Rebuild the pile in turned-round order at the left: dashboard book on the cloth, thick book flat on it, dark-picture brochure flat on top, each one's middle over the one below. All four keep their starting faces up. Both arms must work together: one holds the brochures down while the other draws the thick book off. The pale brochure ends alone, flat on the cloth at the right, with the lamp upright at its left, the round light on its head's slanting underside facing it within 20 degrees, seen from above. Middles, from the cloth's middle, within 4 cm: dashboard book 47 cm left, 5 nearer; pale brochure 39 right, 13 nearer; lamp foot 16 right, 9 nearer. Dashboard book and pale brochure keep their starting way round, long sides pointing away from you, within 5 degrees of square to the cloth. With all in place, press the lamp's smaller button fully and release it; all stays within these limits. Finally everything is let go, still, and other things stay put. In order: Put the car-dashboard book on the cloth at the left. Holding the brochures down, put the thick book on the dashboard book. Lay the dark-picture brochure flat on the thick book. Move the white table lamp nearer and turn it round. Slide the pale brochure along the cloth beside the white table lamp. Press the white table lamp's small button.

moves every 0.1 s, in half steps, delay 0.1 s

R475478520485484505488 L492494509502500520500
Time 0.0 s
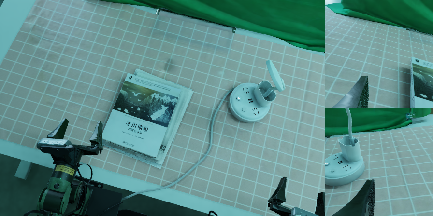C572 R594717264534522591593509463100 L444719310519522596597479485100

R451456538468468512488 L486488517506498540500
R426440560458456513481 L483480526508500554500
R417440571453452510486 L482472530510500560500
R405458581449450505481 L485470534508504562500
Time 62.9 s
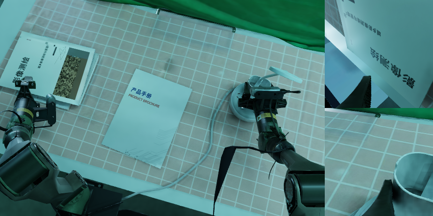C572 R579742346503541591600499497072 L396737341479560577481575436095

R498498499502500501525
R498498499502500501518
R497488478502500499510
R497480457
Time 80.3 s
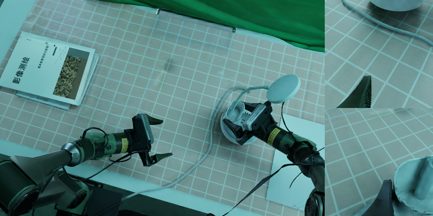C572 R554734319435548559568500574070 L503733301582553521525499403095

R476520449499484502490 L498474507503496491500
R487526477499492502490 L500476506503496491500
R492530486 L500476506503498491500
R492532486495498504490 L502480506503498491500
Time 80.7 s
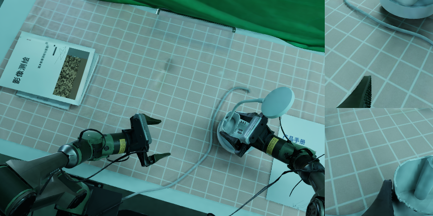C572 R551736312431547555561498579070 L502732301582553522526500403095

R492530486495498504490 L503484503502500493500
R492528486495498506490 L504490499
R492530486495498506490 L502494499
R491524484495498506509
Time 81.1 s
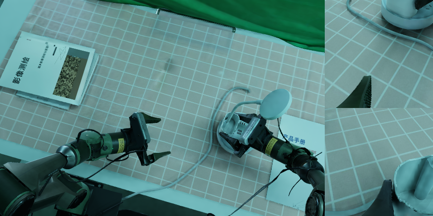C572 R552739312431547555561497579070 L502730302583550523526500404095

R491516484495498506500
R491510484495498506514
R491510484493498506514
R493514483493498504524
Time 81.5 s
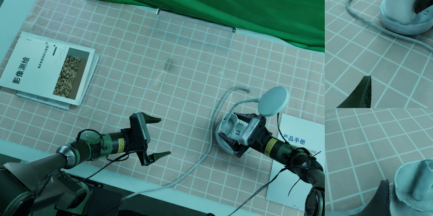C572 R551740313430546555561497579079 L502730302584550523526500403095

R497520482492498500517
R517516468492500500509
R537510456492500500500
R551502447494498500500
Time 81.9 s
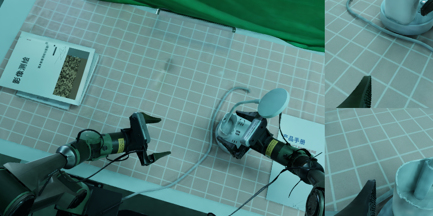C572 R553740311430545556562499578098 L502730302584550523526500403095

R552494445
R538498461492502494482
R527504477487510491482
R521510494484516488469
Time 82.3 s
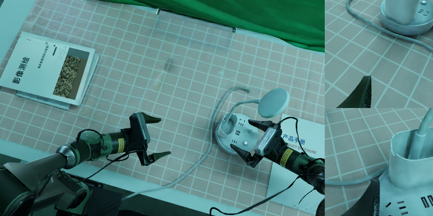C572 R561738305431547556563499578086 L502730302584550523526500403095

R522516497483520486478
R523518499481520485468
R523518499481520485478
R523516501481522487468
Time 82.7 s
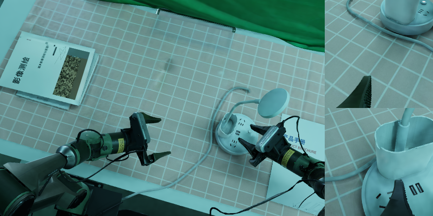C572 R565739305441555559571500571047 L502730302584550523526500403095

R523516501483520486478
R523516501483520484468
R523516501483520484478
R517512501488514487491
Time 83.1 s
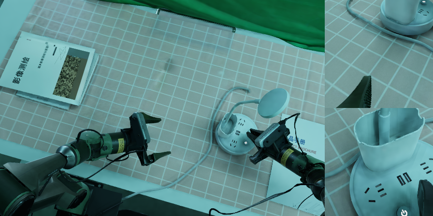C572 R569741306451563560578501562004 L502730302584550523526500403095

R511506501493508492500
R507504502496502495500
R504502501
R502502501
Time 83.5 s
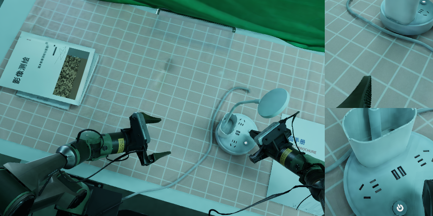C572 R570741306456567560581501558000 L502730302584550523526500403095

hold
hold
hold
hold
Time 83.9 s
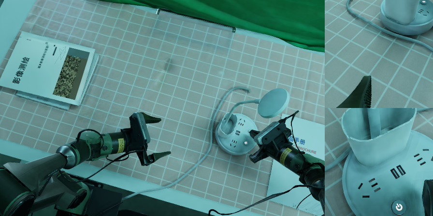C572 R570742306457568559581501558000 L502730302584550523526500403095

hold
hold
R501508510
R502518520
R501526518
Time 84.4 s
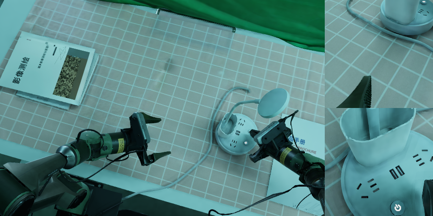C572 R570742307457568559581500559000 L502730302584550523526500403095

R502532512
R502532506
R501532502
R500536500
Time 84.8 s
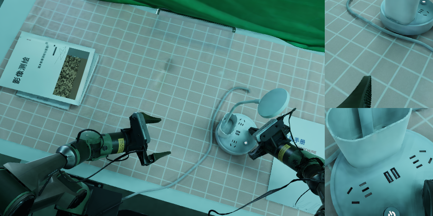C572 R571745309457568560581499559000 L502730302584550523526500403095

R499542496
R498536494
R498526492
R497518490
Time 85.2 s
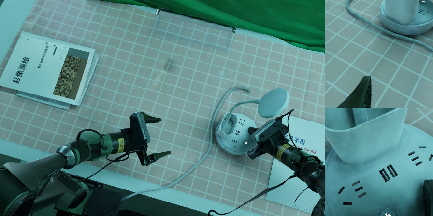C572 R571748310458567561581498559000 L502730302584550523526500403095

R497518489
R497518489494502502500
R497518489
R497518489
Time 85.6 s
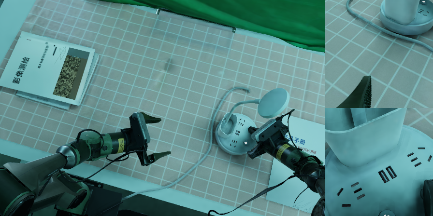C572 R571748311458566562582498558000 L502730302584550523526500403095

R497516489
R497516490
R497516490
R497514490
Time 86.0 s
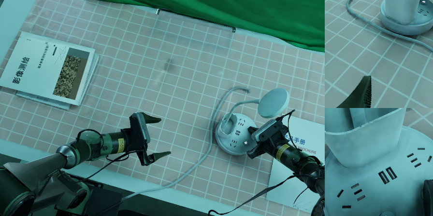C572 R571748311457566562582499557000 L502730302584550523526500403095

R499514490
R499514490
R497514490
R499514490
R500514492
R498514492
R500514492
R500518492
R498524492
R500524492
R500524492493498498500
R501488489493500498500
R502456487493500496500
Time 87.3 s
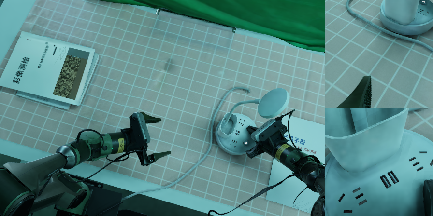C572 R570748311456565562582500558000 L502730302584550523526500403095

R525442459500510500520
R547430442514520504520
R561422432526528509534
R563420431530528510523
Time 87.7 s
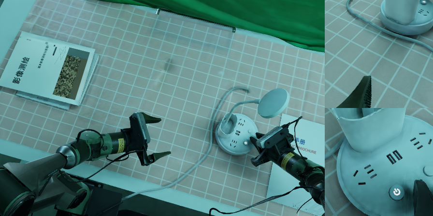C572 R574744302459567562585503553022 L502730302584550523526500403095

R542434460525518507512
R521452487518508503500
R505466503512500498500
R504472505510500497500
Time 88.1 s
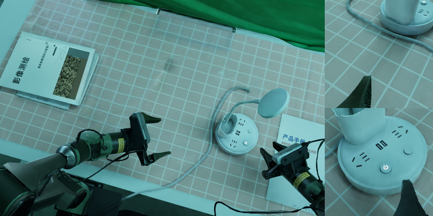C572 R580738294464560571590503543038 L502730302584550523526500403095

R504474507510500497500
R504474507510500497500
R502480508508500500500
R502486506
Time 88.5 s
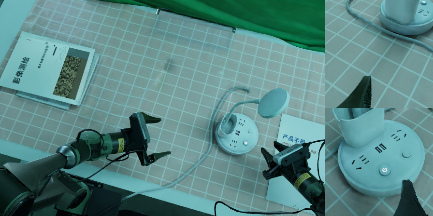C572 R581736294464559573590502543038 L502730302584550523526500403095

R502490506
R504494505
R503496503
R503498503
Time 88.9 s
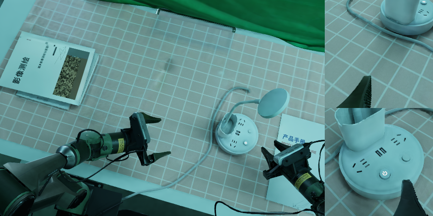C572 R581735295464557574590501543038 L502730302584550523526500403095

R503498503
hold
hold
hold
hold
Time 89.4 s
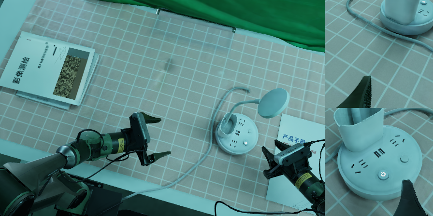C572 R581735295464557574590500544038 L502730302584550523526500403095

hold
hold
hold
hold
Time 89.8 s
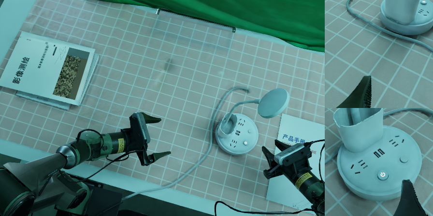C572 R581735295464557574590500543038 L502730302584550523526500403095

hold
hold
hold
hold
